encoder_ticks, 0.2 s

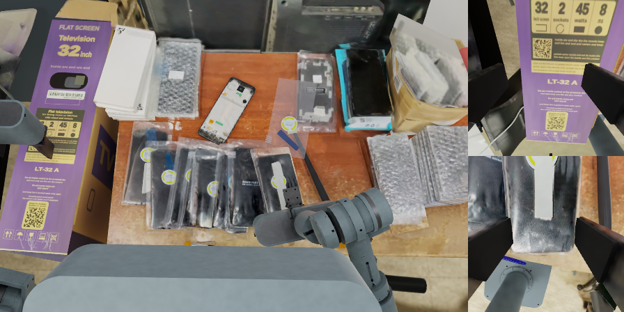R joints 149 -97 -115 -109 -3 117 11, 337 -118 57, 22 3 -98, 22 -98 2, 68. L joints -150 -89 103 -112 -8 132 -16, 451 397 107, -2 -2 -100, -2 -100 2, 88. Camera 190 -12 927, 30 1 -95, 2 -100 0
3744,940,743,813,2015,3374,2178,68,339,1034,3224,772,1952,3549,1861,88

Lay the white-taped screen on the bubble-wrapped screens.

3766,936,763,836,2045,3380,2057,57,339,1037,3221,772,1951,3548,1863,88
